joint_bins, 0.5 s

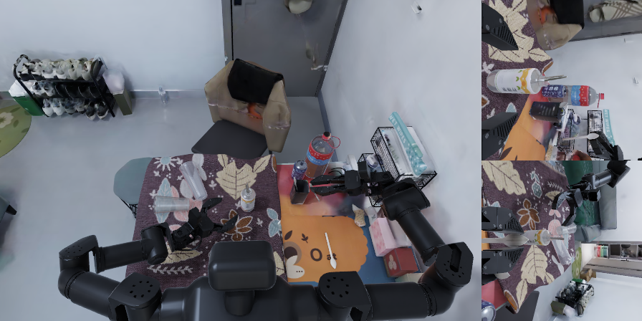R joints -71 -92 81 -97 -65 -4 69, 437 -306 260, 18 87 -46, 98 -21 0, 22. L joints -61 68 -103 -125 55 -12 18, 411 23 146, 63 -73 -26, -76 -65 0, 95. Camera -90 5 1245, 55 -2 -83, -3 -100 1

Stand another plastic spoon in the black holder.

132 131 133 126 98 116 91 0 128 128 128 128 128 128 128 225
